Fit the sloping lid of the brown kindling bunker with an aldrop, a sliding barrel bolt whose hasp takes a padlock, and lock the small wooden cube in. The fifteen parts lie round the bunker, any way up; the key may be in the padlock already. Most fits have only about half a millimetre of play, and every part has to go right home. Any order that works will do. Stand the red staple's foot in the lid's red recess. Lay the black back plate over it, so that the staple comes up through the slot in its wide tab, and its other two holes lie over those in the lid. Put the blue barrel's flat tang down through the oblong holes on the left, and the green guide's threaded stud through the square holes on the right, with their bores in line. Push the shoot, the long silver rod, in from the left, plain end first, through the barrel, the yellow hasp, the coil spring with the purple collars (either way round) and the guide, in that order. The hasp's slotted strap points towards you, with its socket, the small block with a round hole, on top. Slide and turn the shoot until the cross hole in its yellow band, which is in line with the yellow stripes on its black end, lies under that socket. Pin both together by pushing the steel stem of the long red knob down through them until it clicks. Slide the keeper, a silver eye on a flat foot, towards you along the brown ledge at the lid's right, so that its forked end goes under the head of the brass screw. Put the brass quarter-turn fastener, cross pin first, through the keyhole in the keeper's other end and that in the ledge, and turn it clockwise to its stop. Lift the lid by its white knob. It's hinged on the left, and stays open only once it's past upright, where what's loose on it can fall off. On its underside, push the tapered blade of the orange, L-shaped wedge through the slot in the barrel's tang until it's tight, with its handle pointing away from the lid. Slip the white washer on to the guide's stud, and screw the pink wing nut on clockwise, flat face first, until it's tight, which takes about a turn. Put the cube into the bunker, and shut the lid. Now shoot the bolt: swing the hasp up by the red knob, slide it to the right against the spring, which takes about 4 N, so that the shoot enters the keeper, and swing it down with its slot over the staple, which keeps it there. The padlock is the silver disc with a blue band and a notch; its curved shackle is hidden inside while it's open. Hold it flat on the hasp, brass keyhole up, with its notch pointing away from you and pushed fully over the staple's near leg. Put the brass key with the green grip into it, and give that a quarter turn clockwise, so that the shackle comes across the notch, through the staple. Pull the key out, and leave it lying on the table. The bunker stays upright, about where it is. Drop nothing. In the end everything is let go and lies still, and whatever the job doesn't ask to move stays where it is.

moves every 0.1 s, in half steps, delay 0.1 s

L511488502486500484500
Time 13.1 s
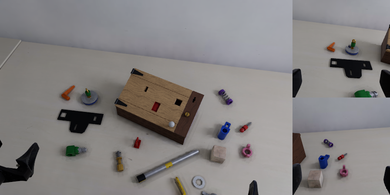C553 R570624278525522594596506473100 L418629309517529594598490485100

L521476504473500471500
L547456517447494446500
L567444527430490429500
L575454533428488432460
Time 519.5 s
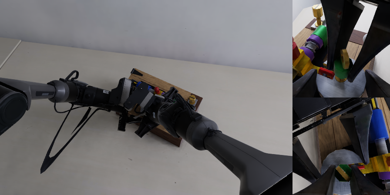C553 R502642343476576560564466569017 L503647344593537496485529405060

R500506500
R502506500
R500506500
R500504500
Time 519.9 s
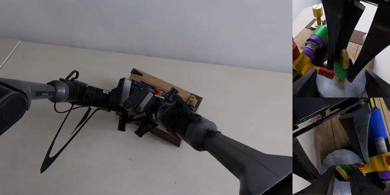C553 R502642343476576561564466569017 L503647344593537496485529405060

R500504500
R502506500
R500504500
R500504500
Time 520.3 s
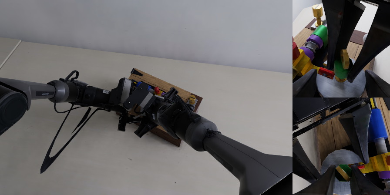C553 R502642343476576561564465569017 L503647344593537496485529405060

R500504500
R502504500
hold
R500504500500500498518
R500504500500500498518
R502502500500500500514
R500490500
R500490498
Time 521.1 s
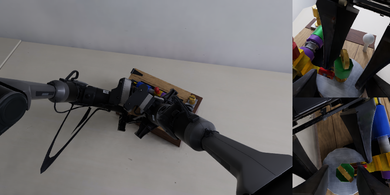C553 R502644343477577560564465569033 L503647344593537496485529405060

R500490498
R500492498
R502492500500496498500
R504492501499490496500
R504492501496480493500
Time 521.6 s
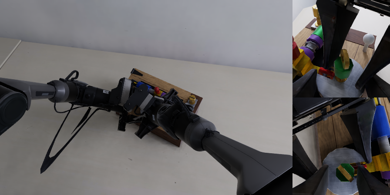C553 R502644343476577560562465570033 L503647344593537496485528405060

R505494503496472489500
R502494502493464485500
R503494503492458483500
R503496505490452482500
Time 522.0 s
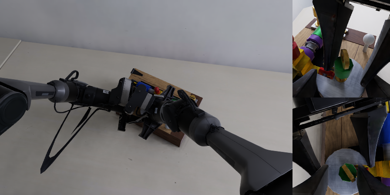C553 R501643342471580552545464582034 L503647344593537496485528405060

R505496505490450482500
R505496505490448482500
R506494507492450481500
R504494507493456485500
